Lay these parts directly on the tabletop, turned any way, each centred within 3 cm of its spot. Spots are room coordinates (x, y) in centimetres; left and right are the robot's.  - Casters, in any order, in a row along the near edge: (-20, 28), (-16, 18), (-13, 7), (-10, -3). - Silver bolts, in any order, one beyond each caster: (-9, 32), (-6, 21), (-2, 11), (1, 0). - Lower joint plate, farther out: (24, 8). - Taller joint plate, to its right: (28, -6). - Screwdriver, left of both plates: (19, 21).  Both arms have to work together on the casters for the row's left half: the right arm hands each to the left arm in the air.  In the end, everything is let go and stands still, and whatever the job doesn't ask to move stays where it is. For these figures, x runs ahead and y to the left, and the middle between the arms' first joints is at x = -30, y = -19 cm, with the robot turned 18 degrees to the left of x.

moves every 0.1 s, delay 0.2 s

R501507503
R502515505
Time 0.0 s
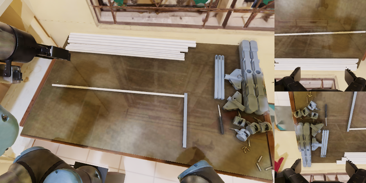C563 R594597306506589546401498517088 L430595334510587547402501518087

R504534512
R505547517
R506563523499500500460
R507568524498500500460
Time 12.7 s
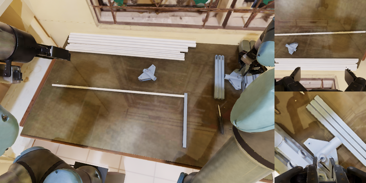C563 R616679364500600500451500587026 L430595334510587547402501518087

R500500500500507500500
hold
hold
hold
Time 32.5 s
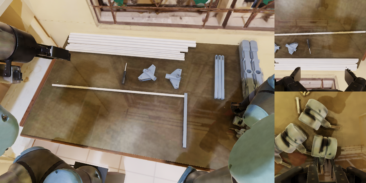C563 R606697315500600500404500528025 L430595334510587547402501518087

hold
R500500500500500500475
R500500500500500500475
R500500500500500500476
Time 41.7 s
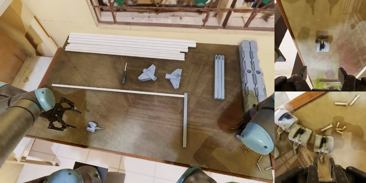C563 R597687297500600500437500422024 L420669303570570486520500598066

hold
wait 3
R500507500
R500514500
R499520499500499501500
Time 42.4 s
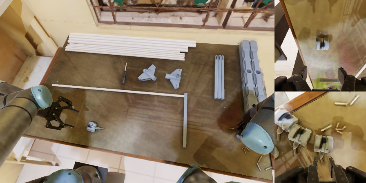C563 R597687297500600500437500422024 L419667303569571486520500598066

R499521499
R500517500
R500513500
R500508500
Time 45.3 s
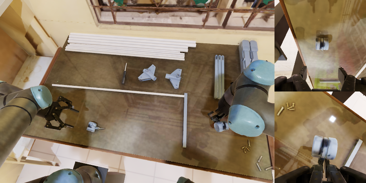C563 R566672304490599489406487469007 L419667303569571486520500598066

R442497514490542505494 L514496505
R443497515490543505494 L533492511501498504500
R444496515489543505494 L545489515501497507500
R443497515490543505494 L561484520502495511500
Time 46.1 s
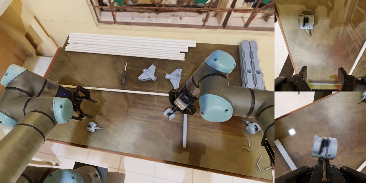C563 R525670313465593490430481569007 L440660312560579492514500599066

R428497518491538505494 L558485519501496510500
R434498516493528503494 L541489513500498506500
R442497515495520502494 L529493509500499504500
R460498511498508501494 L512498504
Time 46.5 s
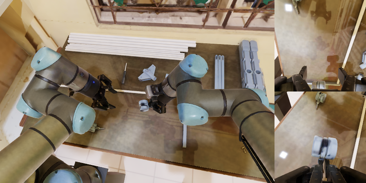C563 R497669320456590500481490598007 L466653321546589497506500600066

R472499507499503500494 L505500501
R487499504
R494499502
hold
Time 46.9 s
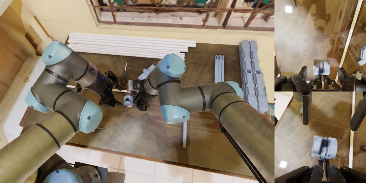C563 R483668323455589502493494600007 L471652323544590498505500600066

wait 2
L504508499
L508515499
L512522499
L513524499
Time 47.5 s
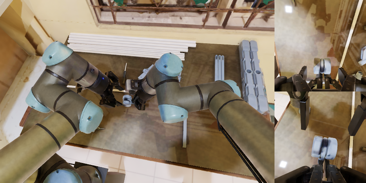C563 R482668324455589503493493600007 L471653323544590498505500600066

L511521499
L508515499
L504509499
L503506499
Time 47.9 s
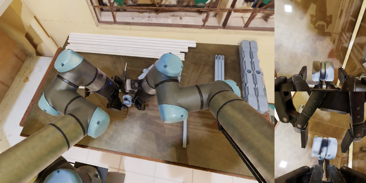C563 R482668324455589502493494600007 L476661322544590498505500600066

L502503500500500500460
L501501500500500500460
L500501500500500500460
L500501500500500500460
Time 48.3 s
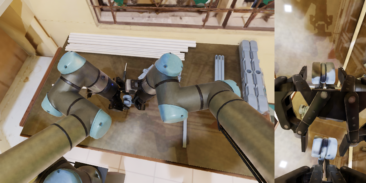C563 R482668324455589502493494600007 L477663322544590498505500600057

L500501499500500500460
L500500499500500500460
R500500500501500501517 L500500499500500500460
R500500500501500501517
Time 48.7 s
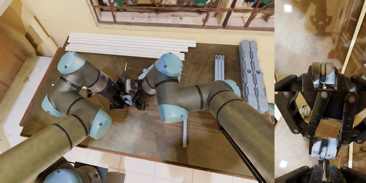C563 R482668324455589502493494600007 L477663322544590498505500600040

R500500500500500500517
R500499499500500500508
R501499500
R501500500
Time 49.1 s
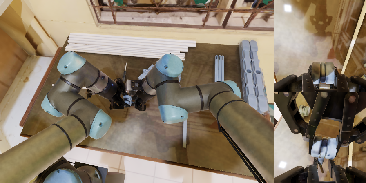C563 R482668324455589503493493599024 L477663322544590498505500600040

hold
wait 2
R507498499 L493499501
R514497499 L486497501
R532495498500497499500 L469496501
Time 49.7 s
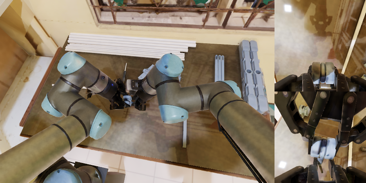C563 R482668324454589503493493599024 L477663322544590498505500600040

R545495496501494499500 L457495499500500499490
R562497493504485497500 L441500495499502494490
R569501490506477496500 L434505489499503490490
R574504489507469495500 L430511485498504486490
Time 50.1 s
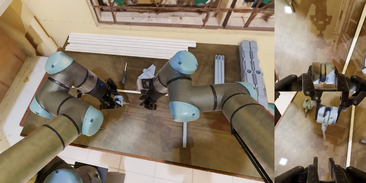C563 R492666323455589502489493599024 L467662322544590498506500600040

R574506488507466495500 L432513483498504486490
R574506488509462494500 L432515482497504484490
R574506488510459493500 L432514482498504483490
R572506488510458493500 L432515482498504483490
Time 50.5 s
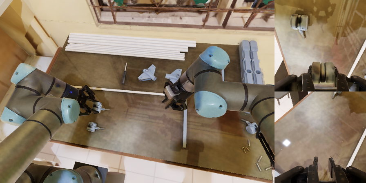C563 R521668319462592493450485585024 L440666315559580492511501599040

R571506488509458493500 L431515482499505485490
R570506488510458493500 L438524484499504487490
R570507487510457493500 L444534486499503489490
R571507488510457494500 L464543491499502494490
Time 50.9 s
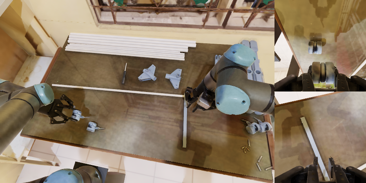C563 R548670315475596488412483545024 L415671308574566487517500599040

R572507488509458494500 L478545495
R573508488509461494500 L493537498
R573508487508462493500 L497528498
R573512488507466494500 L499517499
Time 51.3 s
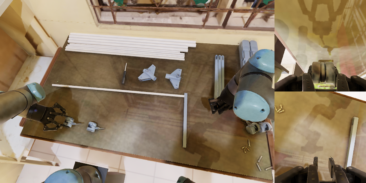C563 R571672312487599490401487497024 L403684305578561485520500598040

R572515488507470495500 L499513500
R561523489505480497500 L499509500
R549528491503487498500 L500507499
R527528495500495499500 L500503499499500499526
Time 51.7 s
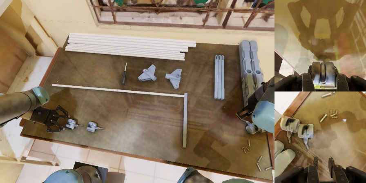C563 R601677308498600498413498450024 L402693305578561485520500598040

R513524497 L499501499499500499526
R502513499 L499500500500500500526
R500506499 L499501501500499500520
L496495501500500500507
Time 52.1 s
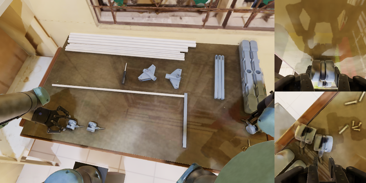C563 R611686306500600500417500444024 L402694304578560484520500598052

L492489502
L483477503501500502500
L476468504501499504500
L464457504503500513500
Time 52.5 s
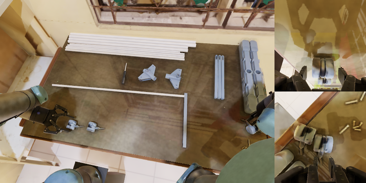C563 R611687306500600500417500444024 L400691305578560484520500598066

L457453503504500520500
L450451500506500526500
L448453498506500526500
L452459497505500522500
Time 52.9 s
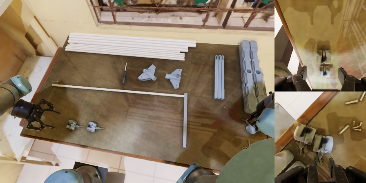C563 R611687306500600499417500444024 L387676306567573486520500598066

L458465497504500518500
L471476497502500510500
L480483498502500506500
L491493499
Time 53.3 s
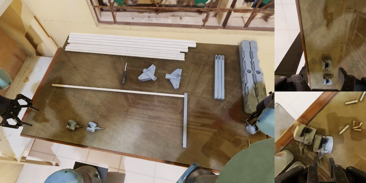C563 R611687306500600499417500444024 L371662304545589491520500598066

L496497500
hold
hold
R501507500
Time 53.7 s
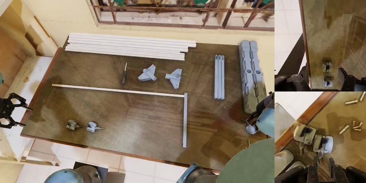C563 R611687306500600499417499444024 L368659304542590492520500598066

R501514500
R501520500
R500521500
R500517500
R500512500
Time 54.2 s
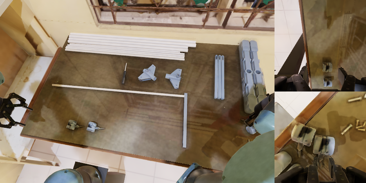C563 R611692306500600499417500444024 L368659304542590492520500598066

R500507500
R500505500
R500503500
hold
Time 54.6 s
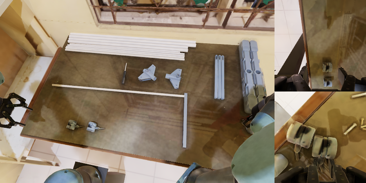C563 R611697306500600499417499444024 L367659304542591492520500598066

hold
hold
hold
R500499500501500501476
R500499500501500501476
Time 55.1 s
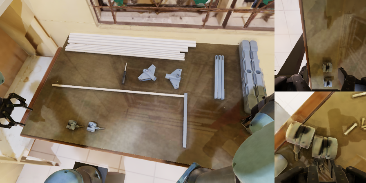C563 R611697306500600499417499444024 L367659304542591492520500598066

R500499500501500500476
R500499501500500500492
R500499501500500500493
R500499501500500500493
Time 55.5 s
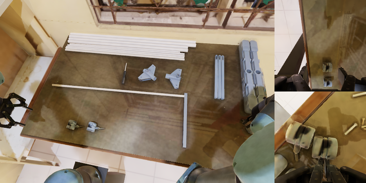C563 R611697306499600500417499444007 L367659304542591492520500598066

R500500501500500500493
hold
hold
hold
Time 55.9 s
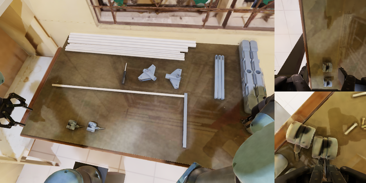C563 R611697306499600500417499444007 L367659304542591492520500598066

hold
R501493500
R501487500
R500471500
R499460500
R481454500
R464458500
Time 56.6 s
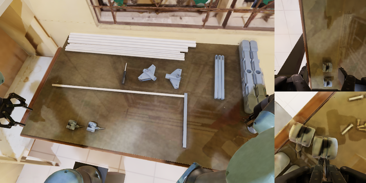C563 R611693306499600499417499444007 L367659304542591492520500598066

R441470499
R431481498
R423492498
R424496498
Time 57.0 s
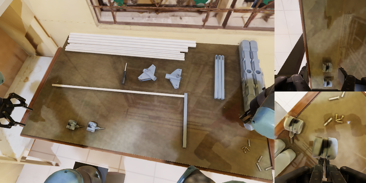C563 R596677306499600500417499444007 L367659304542591492520500598066

R423500497
R423500497
R423500497
R423500497
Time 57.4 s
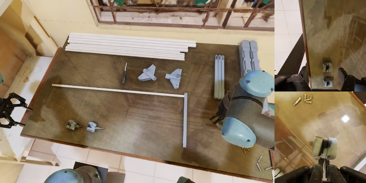C563 R568676304499600500417499444007 L367659304542591492520500598066

R424500497
R424500498
R424499499
R423500499
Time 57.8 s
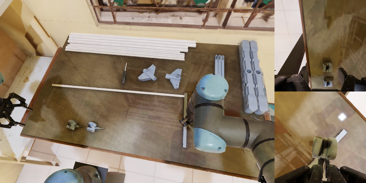C563 R539676303499600500417499444007 L367659304542591492520500598066

R423499499
R423500498
R423500498
R424500498
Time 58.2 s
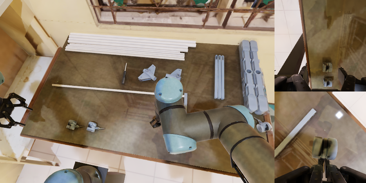C563 R514676302499600500417499444007 L367659304542591492520500598066

R424501498
R424502498
R424510498
R425515498
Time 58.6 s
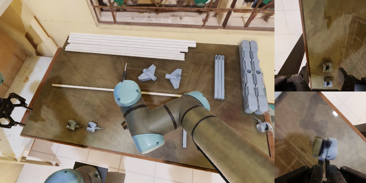C563 R486676301499600500417499444007 L367659304542591492520500598066

R442529499
R458538499
R481538500
R491530500
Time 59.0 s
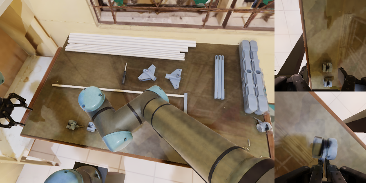C563 R458683300499600500417499444007 L367659304542591492520500598066

R500520500
R501516499
R501509499
R500507500
